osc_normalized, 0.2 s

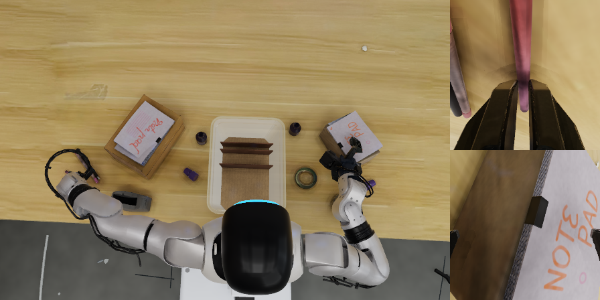R 284 -262 88, 77 -12 -62, 55 -37 75, 84. L 194 499 16, 27 33 -91, -82 57 -4, 6. Camera -42 50 1091, 30 2 -95, 3 -100 -1

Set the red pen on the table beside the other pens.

[0.000, 0.000, 0.000, 0.000, 0.000, 0.000, -1.00, 0.006, -0.006, -0.001, 0.000, 0.000, 0.000, 0.53]
